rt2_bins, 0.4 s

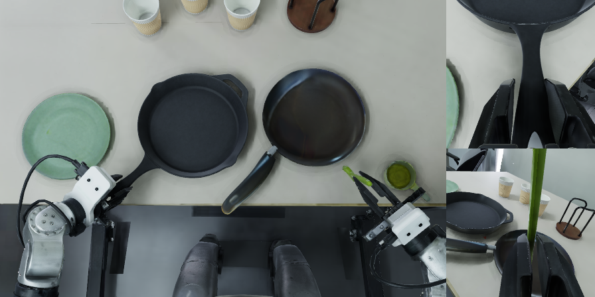R 240 -187 181, 77 63 -9, 63 -74 22, 6. L 248 219 65, 50 -52 -70, -72 -69 0, 25. Camera 149 8 865, 20 3 -98, 0 -100 -3

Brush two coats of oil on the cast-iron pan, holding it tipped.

0 134 166 128 129 129 139 255 128 128 128 128 128 128 255
